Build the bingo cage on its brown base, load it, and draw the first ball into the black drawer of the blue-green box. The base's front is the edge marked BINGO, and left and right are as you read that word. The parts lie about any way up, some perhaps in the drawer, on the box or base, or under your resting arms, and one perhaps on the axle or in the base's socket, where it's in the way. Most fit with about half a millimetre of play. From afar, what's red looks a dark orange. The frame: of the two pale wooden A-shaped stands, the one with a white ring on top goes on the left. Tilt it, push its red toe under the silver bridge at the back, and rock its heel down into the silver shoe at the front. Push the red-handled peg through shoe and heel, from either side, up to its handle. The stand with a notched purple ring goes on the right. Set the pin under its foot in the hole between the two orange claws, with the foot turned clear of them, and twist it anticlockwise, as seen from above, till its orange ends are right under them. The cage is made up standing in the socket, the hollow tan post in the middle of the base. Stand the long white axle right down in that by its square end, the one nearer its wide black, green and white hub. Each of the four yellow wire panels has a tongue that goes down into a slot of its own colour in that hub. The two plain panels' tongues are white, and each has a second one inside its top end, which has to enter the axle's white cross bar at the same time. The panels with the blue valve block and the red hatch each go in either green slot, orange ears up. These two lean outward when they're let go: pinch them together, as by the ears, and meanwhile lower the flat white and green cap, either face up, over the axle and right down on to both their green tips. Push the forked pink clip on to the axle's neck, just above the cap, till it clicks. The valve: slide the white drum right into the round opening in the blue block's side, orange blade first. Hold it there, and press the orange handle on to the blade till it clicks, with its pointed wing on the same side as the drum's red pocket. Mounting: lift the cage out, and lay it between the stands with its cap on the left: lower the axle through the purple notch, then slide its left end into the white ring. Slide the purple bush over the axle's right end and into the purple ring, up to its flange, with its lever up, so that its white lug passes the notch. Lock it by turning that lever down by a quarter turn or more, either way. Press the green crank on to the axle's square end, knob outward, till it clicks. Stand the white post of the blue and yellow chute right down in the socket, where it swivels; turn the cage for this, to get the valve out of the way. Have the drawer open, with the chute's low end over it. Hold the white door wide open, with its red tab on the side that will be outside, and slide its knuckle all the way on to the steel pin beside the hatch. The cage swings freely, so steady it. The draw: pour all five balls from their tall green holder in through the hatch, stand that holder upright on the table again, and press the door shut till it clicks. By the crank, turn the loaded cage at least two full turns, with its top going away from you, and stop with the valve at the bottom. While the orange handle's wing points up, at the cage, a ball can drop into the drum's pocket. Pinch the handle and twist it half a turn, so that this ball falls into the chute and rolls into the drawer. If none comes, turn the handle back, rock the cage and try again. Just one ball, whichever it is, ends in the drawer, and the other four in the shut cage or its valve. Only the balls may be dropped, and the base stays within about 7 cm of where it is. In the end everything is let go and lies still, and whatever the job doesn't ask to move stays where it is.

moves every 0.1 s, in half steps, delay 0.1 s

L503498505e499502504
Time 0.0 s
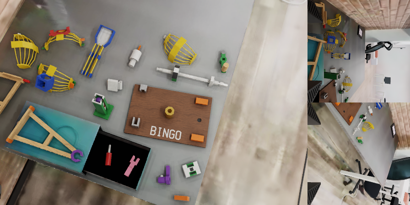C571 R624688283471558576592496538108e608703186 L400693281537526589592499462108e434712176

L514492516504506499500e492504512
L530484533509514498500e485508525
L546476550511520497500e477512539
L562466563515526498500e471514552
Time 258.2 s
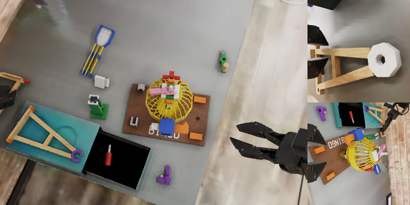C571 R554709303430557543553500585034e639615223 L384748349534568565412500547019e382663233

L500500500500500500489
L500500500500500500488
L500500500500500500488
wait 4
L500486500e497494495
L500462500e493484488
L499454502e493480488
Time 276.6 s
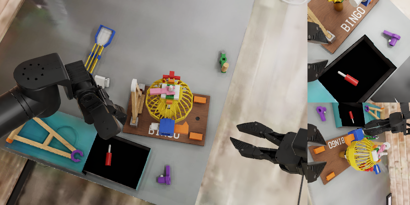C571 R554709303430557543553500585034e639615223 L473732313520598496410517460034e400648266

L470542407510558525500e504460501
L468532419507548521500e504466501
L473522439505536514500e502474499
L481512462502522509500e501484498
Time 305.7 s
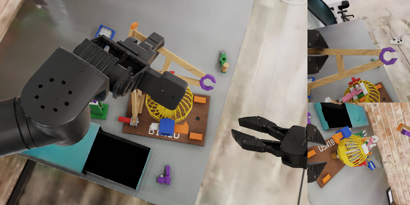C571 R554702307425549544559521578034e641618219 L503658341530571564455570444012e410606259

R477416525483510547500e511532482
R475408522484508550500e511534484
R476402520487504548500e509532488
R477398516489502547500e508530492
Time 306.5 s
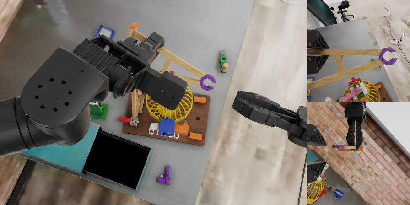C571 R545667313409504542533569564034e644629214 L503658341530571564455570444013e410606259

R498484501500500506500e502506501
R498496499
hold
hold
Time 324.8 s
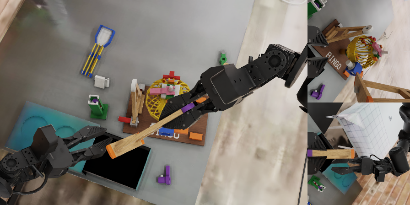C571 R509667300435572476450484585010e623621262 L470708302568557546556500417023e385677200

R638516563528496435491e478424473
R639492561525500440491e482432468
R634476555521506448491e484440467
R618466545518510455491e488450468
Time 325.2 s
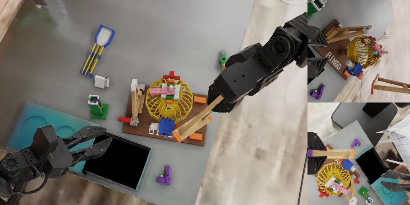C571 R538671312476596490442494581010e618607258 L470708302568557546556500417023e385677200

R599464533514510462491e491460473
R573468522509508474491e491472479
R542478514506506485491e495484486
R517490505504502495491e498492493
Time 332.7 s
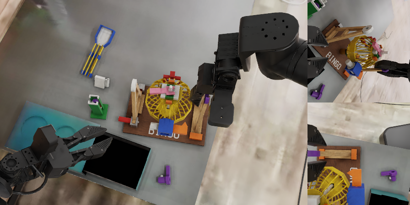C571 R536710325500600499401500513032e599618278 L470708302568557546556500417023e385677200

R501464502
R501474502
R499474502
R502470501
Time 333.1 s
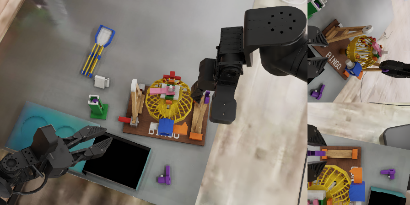C571 R536704326500600500401500513032e599616277 L470708302568557546556500417023e385677200

R501464502
R501464502
R499474502
R501474502
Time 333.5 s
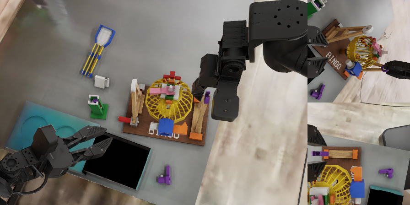C571 R536699326500600500401500513032e599614276 L470708302568557546556500417023e385677200

R502468501
R499462502
R499472502
R501484502
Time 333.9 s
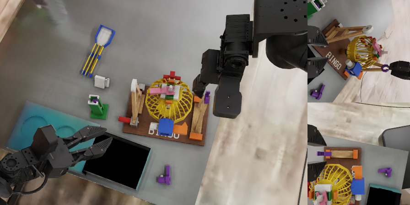C571 R536694326500600500401500513032e599613276 L470708302568557546556500417023e385677200

R502492501
R500494500
R500494500
R500494500
R500494500
hold
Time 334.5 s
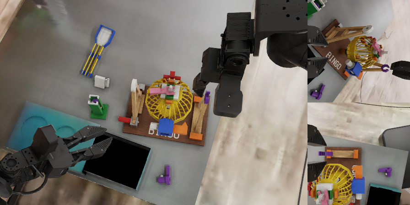C571 R536693326500600500401500513032e599612275 L470708302568557546556500417023e385677200

hold
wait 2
R503498497497504503500e509502496
R507492489493516517500e535508485
R511482482487532532500e569516469
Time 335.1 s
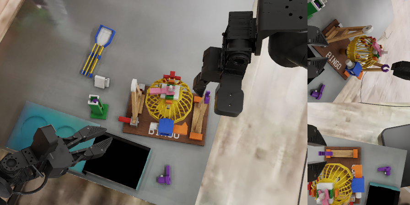C571 R536692325497600498401497516032e602613274 L470708302568557546556500417023e385677200

R517472478483544541500e592526453
R521466477479548546500e599536440
R521458477479548548500e597542433
R520458481482544545500e583542432
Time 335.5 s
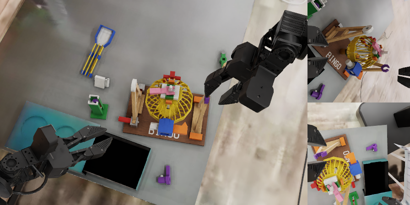C571 R538686321466593491416474547032e618618265 L470708302568557546556500417023e385677200

R517466484484534535500e564536441
R511480489490520522500e537524463
R504494495495508509500e515510483
hold
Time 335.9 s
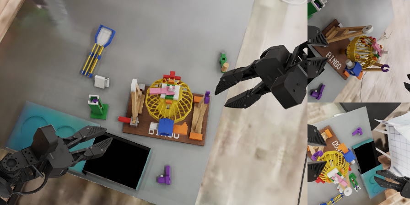C571 R541680318444583492435463566032e630624255 L470708302568557546556500417023e385677200

hold
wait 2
R498504499499504504500e505506495
R491508495492516514500e520522481
R488516492484532529500e535544462
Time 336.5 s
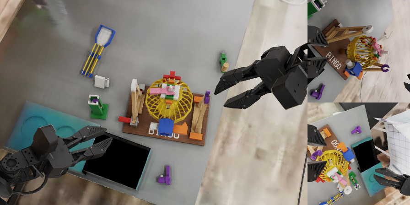C571 R540680318442581493438461569032e631626253 L470708302568557546556500417023e385677200

R490526491477548539500e547562440
R501534490472558542500e551572419
R516546486467566539500e548578401
R531560479464570534500e539576386
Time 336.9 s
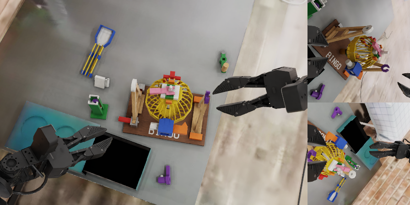C571 R539685318422562507480463591032e640637240 L470708302568557546556500417023e385677200

R542572468463570527500e528568377
R551580456464568519500e516558372
R551580443468558512500e504548379
R541568441474546505500e496534395
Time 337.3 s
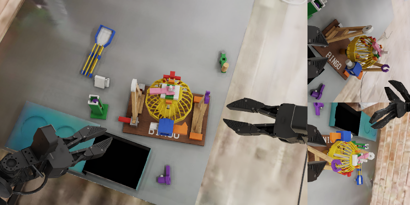C571 R549699312422553534533488594032e645650217 L470708302568557546556500417023e385677200

R531556446479534501500e493520421
R518532465488520499500e492510452
R508512486494508500500e497504481
hold
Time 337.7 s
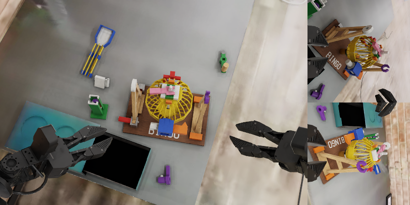C571 R554709304430557543552499585032e644654203 L470708302568557546556500417023e385677200

hold
hold
hold
L500500500500500500538
L500500500500500500538
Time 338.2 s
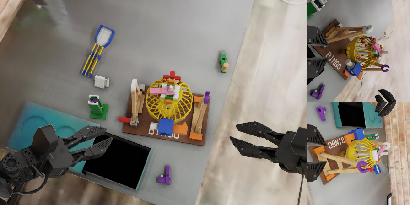C571 R554709303430557543553500585032e644655202 L470708302568557546556500417028e385677200

L500500500500500500529
L500500500500500500512
hold
hold
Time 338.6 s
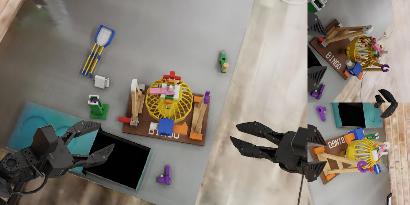C571 R554709304430557543553500585032e644655202 L470708302568557546556500417061e385677200

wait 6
L495502505501498502500e499498502
L480508519506494508500e496492499
L461514537512490516500e494486498
L441520550519486522500e492480498
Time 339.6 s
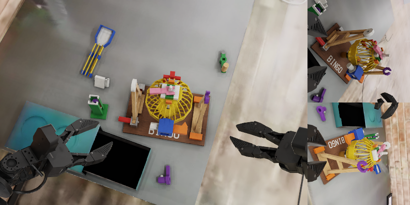C571 R554709304430557543553500585032e644655202 L467710304564558550558505419061e384676200

L427518561526484528500e491474495
L417516567528486533500e488468499
L417508568534488536500e487464503
L422500566539490540500e489462503
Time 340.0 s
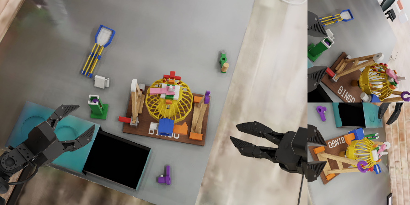C571 R554709304430557543553500585032e644655202 L452712318545558568562535429061e382671200

L437492557541498540500e488462507
L455484550543504541500e488462513
L476480541545510539500e489464518
L505478526544520537500e490468520
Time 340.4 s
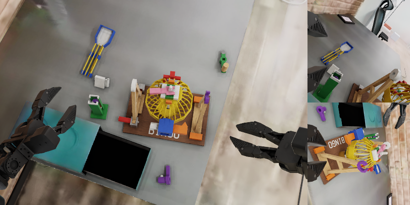C571 R554709304430557543553500585032e644655202 L440708331529543586545573448061e380663202

L530484510541526532500e493472525
L551488495538530527500e495476528
L567498477535534524500e495480528
L575506462530536519500e496484528
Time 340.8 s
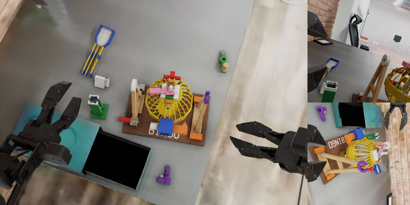C571 R554709304430557543553500585032e644655202 L448703332540522589517594470061e378658207

L577514453525536513500e499490527
L573518447520534510500e499494525
L563520445514532508500e501496521
L551518450511526505500e500498516
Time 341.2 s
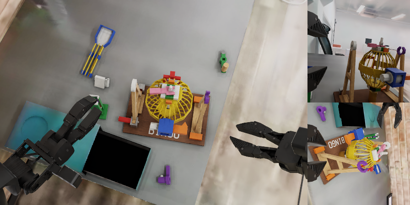C571 R554709304430557543553500585032e644655202 L464705322561510579502599485061e378656212

L535516462508520502500e501500513
L519510476504512501500e500500508
L504506493e499500502
hold
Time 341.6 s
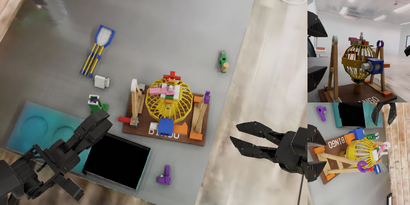C571 R554709304430557543553500585032e644655202 L471707315570508571499600490061e378655215

hold
hold
hold
L506502500501504502500e501500511
L527510501505518504500e502502538
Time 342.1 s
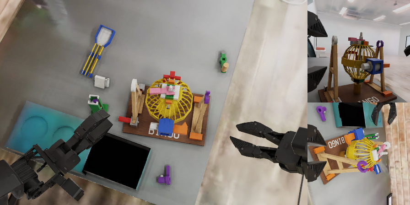C571 R554709304430557543553500585032e644655202 L471708315570508571498600491061e378656217

L552518500511536507500e509510575
L569526498512548508500e520520601
L582530496510554503500e533532615
L588532491507552498500e547546615
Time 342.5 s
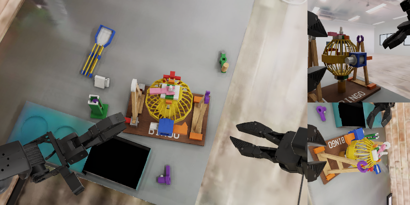C571 R554709304430557543553500585032e644655202 L484712313588506548493600499061e381659231

L584528488504548495500e557556601
L574524487500540492500e558558582
L555514494498526491500e553550558
L532510496498514493500e533534532
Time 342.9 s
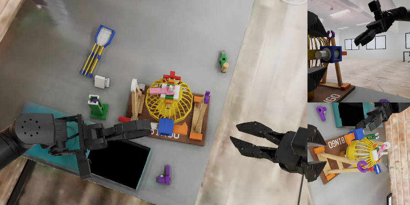C571 R554709304430557543553500585032e644655202 L501717309599502516498600503061e391668251

L512502501499504496500e513514512
hold
hold
hold
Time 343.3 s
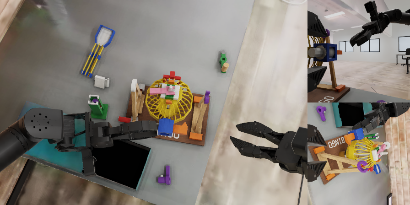C571 R554709304430557543553500585032e644655202 L504717309599499512500600502061e395672254

hold
L506500502
L514502502498502499500
L513504499
L510504501
L510504501
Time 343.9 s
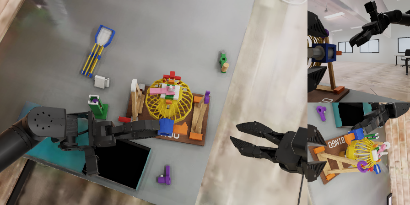C571 R554709304430557543553500585032e644655202 L506717309599499512501600501061e396673255

L513502499
L511502499
L511502499
L509504498
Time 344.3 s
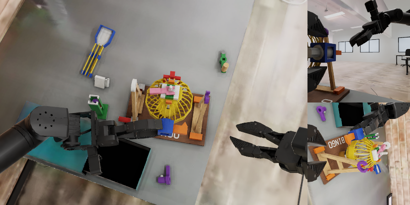C571 R554709304430557543553500585032e644655202 L508717310599499512501600502061e397673256

L509504498
L509502498
L509502498
L508502500
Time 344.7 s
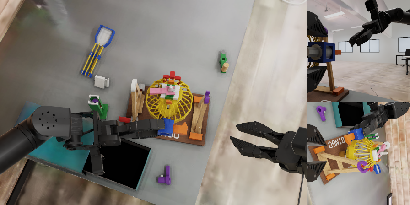C571 R554709304430557543553500585032e644655202 L510718310599499512501600501061e398673257

L508502500
L508502500
L508502500
L509502498
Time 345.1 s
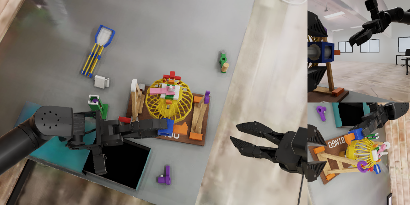C571 R554709304430557543553500585032e644655202 L511718310599499512501600501061e398674257

L509502498
L509502498
L506500500
hold
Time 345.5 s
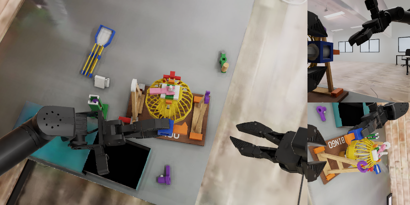C571 R554709304430557543553500585032e644655202 L513718310599499512501600501061e399674258

hold
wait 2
L501502498499500502460
L501502498499500502460
L500500500500500500460
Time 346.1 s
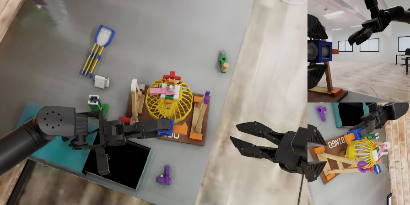C571 R554709304430557543553500585032e644655202 L513718310599500511500600501047e399674258

L498500501500500500461
L498500501500500500461
L498500501500500500461
hold
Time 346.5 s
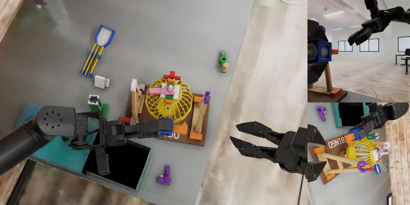C571 R554709304430557543553500585032e644655202 L513718310599500511500600501040e399674258

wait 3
L499488502
L499476502
L500468500
L500464500
L500462500
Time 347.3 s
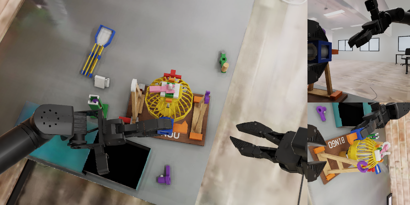C571 R554709304430557543553500585032e644655202 L513715310599500511500600500040e398673257

L500474500
L500474500
L502470501
L500462500
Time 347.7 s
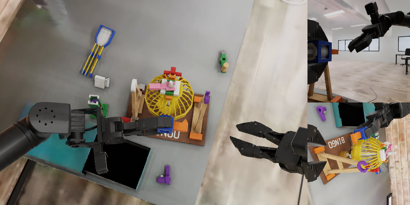C571 R554709304430557543553500585032e644655202 L513710310599500511499600500040e397671257

L500462500
L500462500
L502474501
L502486501
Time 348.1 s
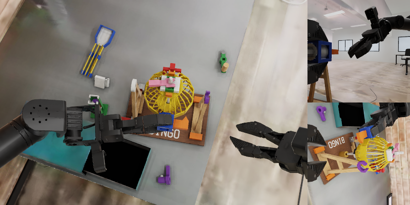C571 R554709304430557543553500585032e644655202 L513705310599500511499600500040e395669256

L502492501
L502492501
L502494501
L502492501
L502492501
L502492501
L502492501
L502492501
L500494500
hold
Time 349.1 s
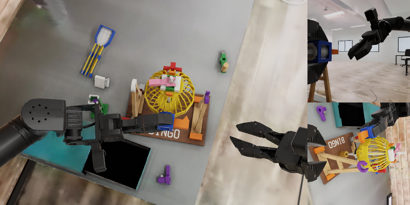C571 R554709304430557543553500585032e644655202 L513704310599500511500600501040e395668256

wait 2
L504480501500498494490e499498498
L516432502495496480490e497496497
L524374502489494464490e496492499
L520332503485492450490e495488496
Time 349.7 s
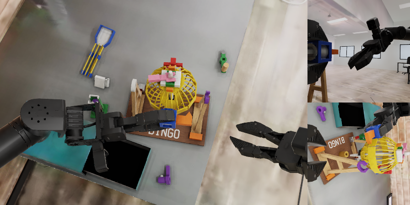C571 R554709304430557543553500585032e644655202 L515693310599490514510599497040e395668256

L509318507480492445490e493488496
L497330510477492448490e495488496
L487354511477492454490e493488496
L484392506481494464490e495490496
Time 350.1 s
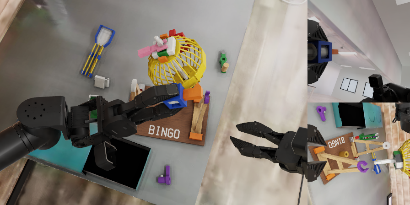C571 R554709304430557543553500585032e644655202 L515657313586457526548586484040e393666255

L491438502489498478490e497494497
L498480499496500493490e500498500
hold
hold
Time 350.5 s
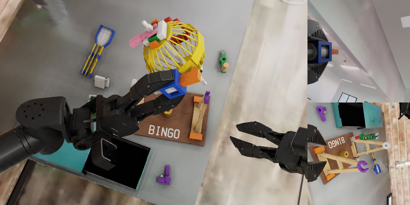C571 R554709304430557543553500585032e644655202 L514646314579447531560578479040e393665255

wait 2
L502498501497498497490e502504501
L508494508488496484490e511516507
L511492520475492468490e524536517
L513504528462488456490e534554520
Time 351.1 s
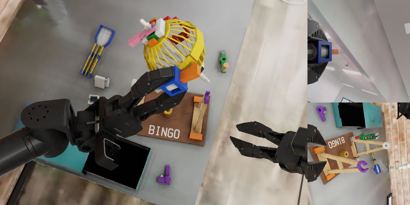C571 R554709304430557543553500585032e644655202 L514644316573443537567571476040e394667255

L509522534451482451490e543568516
L508550533445478452490e549578509
L504574524442476455490e554584500
L505594514440474463490e556584491
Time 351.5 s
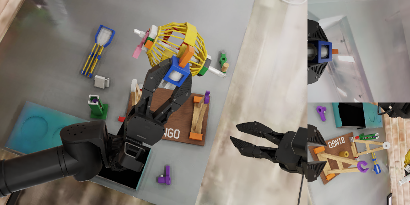C571 R554709304430557543553500585032e644655202 L514651325543441568590532471040e403680258

L504598499443476472490e552578483
L504590485452480479490e547566480
L504572478462486486490e536550481
L507542483477492492490e523530485
